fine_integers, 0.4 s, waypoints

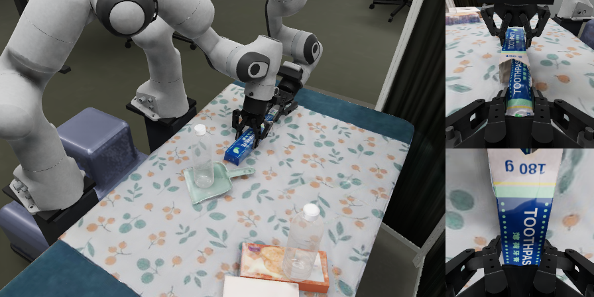R 348 223 28, 0 -34 -94, 100 -1 0, 51. L 344 399 21, -5 -89 -45, -100 4 3, 32. Camera 783 -574 806, -41 62 -67, 83 55 0
34808,22348,2791,20459,20229,-3499,5087,34363,39882,2098,15146,-15532,9019,3163

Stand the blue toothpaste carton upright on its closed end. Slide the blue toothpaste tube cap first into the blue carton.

34807,22365,2796,20479,20188,-3508,5128,35044,38055,2307,15197,-15599,9359,1509
